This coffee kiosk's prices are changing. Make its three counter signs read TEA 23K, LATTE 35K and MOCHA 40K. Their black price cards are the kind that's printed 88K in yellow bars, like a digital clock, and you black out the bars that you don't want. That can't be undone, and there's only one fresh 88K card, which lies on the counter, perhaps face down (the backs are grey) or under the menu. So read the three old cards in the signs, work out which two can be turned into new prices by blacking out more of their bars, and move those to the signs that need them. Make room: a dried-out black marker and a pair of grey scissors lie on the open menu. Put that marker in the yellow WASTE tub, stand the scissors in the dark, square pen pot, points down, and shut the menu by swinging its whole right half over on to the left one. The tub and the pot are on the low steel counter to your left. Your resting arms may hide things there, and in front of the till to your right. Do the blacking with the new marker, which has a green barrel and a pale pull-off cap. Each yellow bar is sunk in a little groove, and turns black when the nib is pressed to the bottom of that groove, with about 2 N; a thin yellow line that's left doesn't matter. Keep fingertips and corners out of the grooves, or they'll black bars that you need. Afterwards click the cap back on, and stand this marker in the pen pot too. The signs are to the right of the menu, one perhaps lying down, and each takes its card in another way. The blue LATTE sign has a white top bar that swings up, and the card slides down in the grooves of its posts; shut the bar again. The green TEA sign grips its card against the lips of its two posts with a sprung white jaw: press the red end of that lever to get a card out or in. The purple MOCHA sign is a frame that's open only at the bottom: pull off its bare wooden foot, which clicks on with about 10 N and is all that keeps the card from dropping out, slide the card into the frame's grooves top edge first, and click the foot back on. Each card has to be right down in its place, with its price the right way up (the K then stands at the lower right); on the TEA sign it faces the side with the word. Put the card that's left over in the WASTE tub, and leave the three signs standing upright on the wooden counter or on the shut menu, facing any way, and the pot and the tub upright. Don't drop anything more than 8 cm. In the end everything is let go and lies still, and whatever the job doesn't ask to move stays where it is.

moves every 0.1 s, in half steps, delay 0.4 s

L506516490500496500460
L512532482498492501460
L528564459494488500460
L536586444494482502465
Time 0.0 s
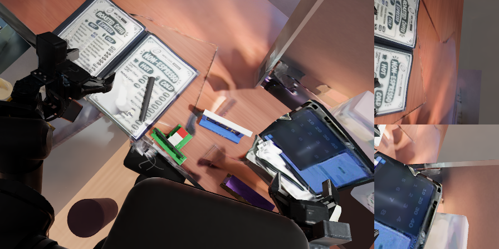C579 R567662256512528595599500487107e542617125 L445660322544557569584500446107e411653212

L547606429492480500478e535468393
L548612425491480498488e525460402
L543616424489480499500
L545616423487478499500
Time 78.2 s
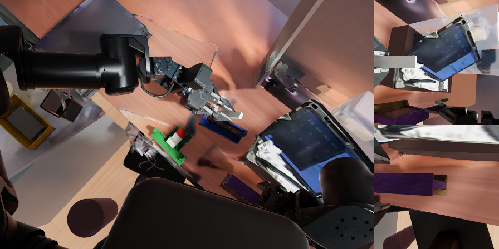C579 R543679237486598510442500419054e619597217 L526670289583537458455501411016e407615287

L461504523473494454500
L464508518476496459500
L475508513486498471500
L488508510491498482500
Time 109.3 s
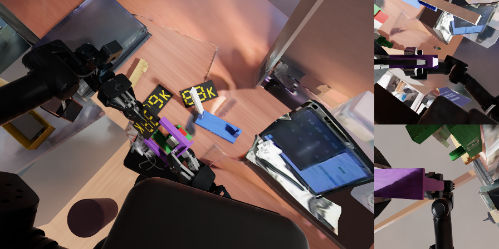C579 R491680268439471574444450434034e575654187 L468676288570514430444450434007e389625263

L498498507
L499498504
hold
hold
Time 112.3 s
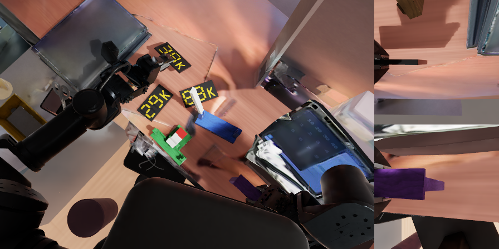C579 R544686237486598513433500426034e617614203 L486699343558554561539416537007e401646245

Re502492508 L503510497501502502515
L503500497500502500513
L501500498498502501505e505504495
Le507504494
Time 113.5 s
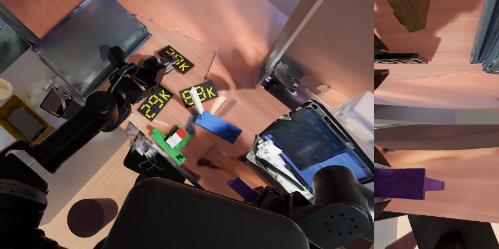C579 R544690236487598512435500424034e617615205 L487706344555556562537417542021e407650244

Re502492508 L494496493
Re502492508
hold
hold
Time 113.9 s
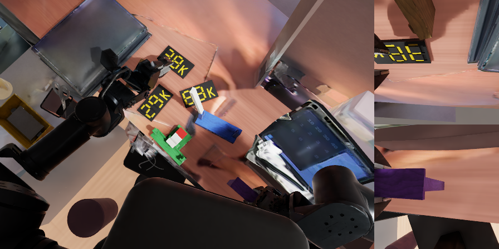C579 R544690236487598512434500424034e617615205 L483702339555556562537417542021e402648240

hold
hold
hold
hold
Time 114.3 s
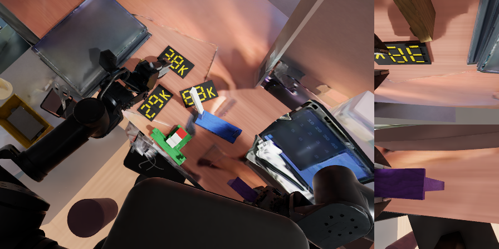C579 R544690236487598512434500424034e617614206 L483702338555556562537417542021e401648239

hold
R500512500
R498526501
R499526496
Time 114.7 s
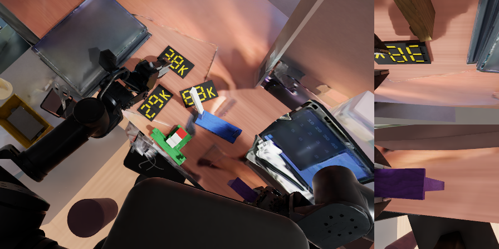C579 R544690236487598511435500424034e617614206 L483702338555556562537417542021e401648239

R496520495
R497510497
R497504497
R497504497
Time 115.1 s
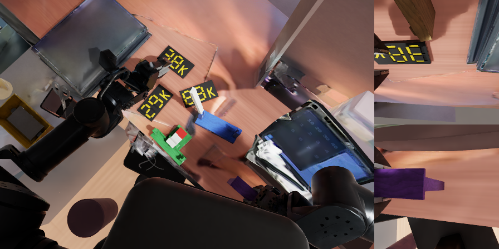C579 R544693237487598512434501424034e617615205 L483702338555556562537417542021e401648239

R497504497
R497504497
R497504497
R497504497
R497504497
R497504497
R497504497
R497504497
R497504497
R497504497
R497504497498502501523 L497488497
R497504497498502501523 L495474491
R497504497498500501521 L490456486
R498500499500500500506 L488444480
L489450484
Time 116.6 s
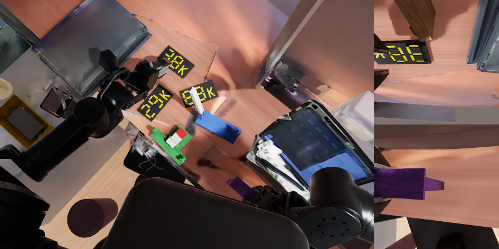C579 R544694237487598512434500425034e616616205 L483701338555556562537417542021e401648239

L492464488
R501490498 L494482493
R503478495e507480509 L497494497
R508460500e512470507
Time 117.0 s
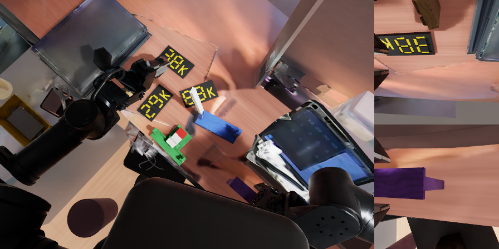C579 R544694237487598512434500425056e616616205 L481693335555556562537417542021e397646236

R511448501
R510454506
R510466506
R507482504
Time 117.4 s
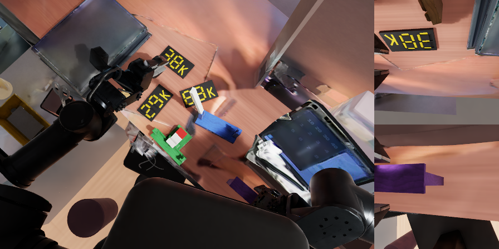C579 R543692235486598511434499425056e617614205 L481689334555556562537417542021e396645235

R505492505
R503496503
R503498503
R503498503
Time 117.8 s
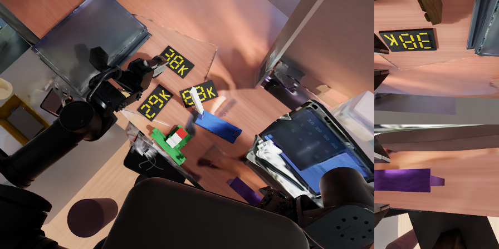C579 R545684234486598511434499425056e619610206 L481689334555556562537417542021e395645235

R503498503
hold
hold
hold
hold
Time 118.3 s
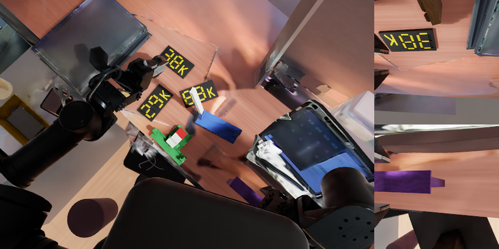C579 R545684235487598511434500425056e619609205 L481689334555556562537417542021e395645235

R500480500 L499480498504500501512
R501462498 L499460496507502502512
R533454478494498487485 L498462478528514513509
R564452453487498477485 L498472461548524522500
R582486438485498469489 L500490442549528526500
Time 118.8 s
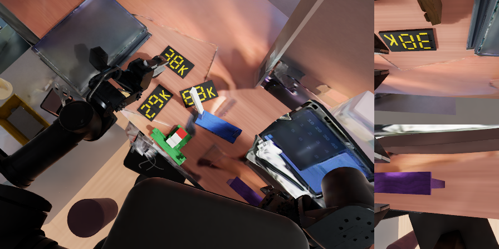C579 R545683235487598511434500425056e619608205 L481689334555556562537417542023e395644235

R592520429484498465500 L500492442549528526500
R578538429480500472500 L499492442549528526500
R564542439483500478500 L499492442549528528500
R559546444486500479500 L499492442551528527500e481478470
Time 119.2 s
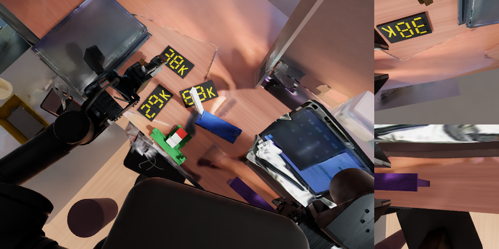C579 R554675228498600505435503424043e621604205 L480681330557545569550415515033e389640232

R556548441484500480500 L499492444551528525500e485482469
R568556431483500476500 L496492447548526524500
R578564422479500470500 L494492448551526525500
R576562421479500470500 L495494445551526527500
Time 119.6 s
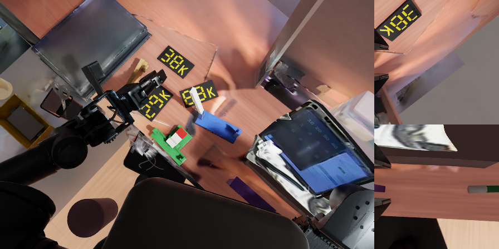C579 R569681216518598496437508423041e622603199 L480677319564530571564429472033e383633228

R569558427480500474500 L495496445549526528500
R547540445485500483500 L496494447549526528500
R529526463491500490500e499502513 L494492450551528527500
R512512482496498495500e501496518 L495490452551528525500e490486492
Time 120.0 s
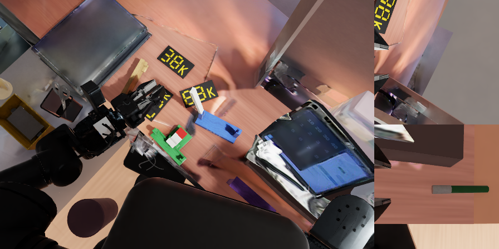C579 R584692204536592486439512422041e621606196 L480673308573515566566460436033e380629224

R506502500 L494490454553526525500e492486492
R501500504 L494490454553524525500
L494492454551526527500
L492490457549524526500
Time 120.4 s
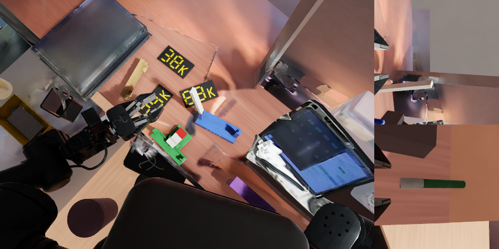C579 R593700194546586478440512421041e621608195 L480670297584506554554501416033e377625224

L493488460546522523500
Re500492516 L496490470531516516500
Re501490520 L497494482520510511500
R502500506 L500498492510506506500
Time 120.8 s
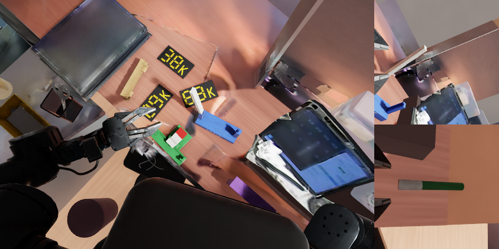C579 R593700194547586479441512420041e621607197 L480668287592505539534543416033e374621224

hold
Le502506493
Le502506493
L497502503
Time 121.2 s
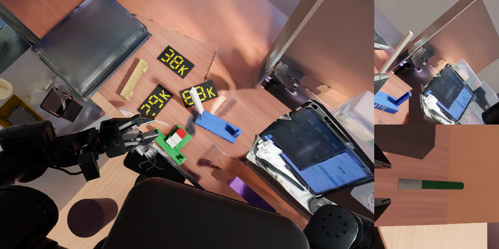C579 R593700194547586479441512420041e621606199 L479666281595507530520562424033e372616226

hold
hold
hold
hold
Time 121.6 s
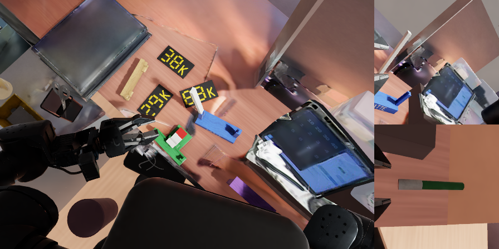C579 R593700194547586479441512420041e621606199 L479666281595507530519563424033e372617225

R514512492
R529524484
R539532475498504501500
R540538472
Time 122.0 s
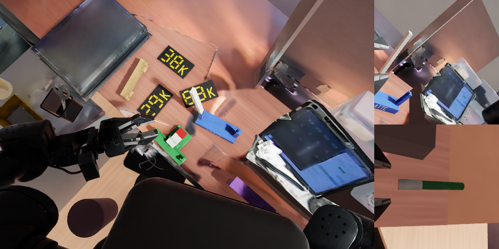C579 R593700194547586479441512420041e621606199 L479666281595507530519563424033e372617225

R533538476
R523536479
R513520486498500499460
R504506493498500499460
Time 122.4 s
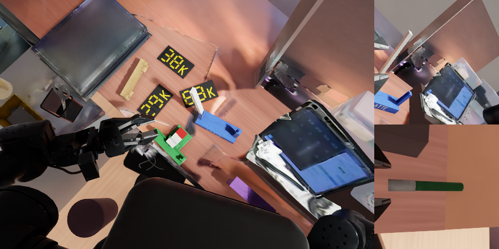C579 R598706192546586479440512421041e621606196 L479666281595507530519563424033e372617225

R501500496500500500471
R501500498500500500480
R501500498500500500480e500496508
R501500498498500501480
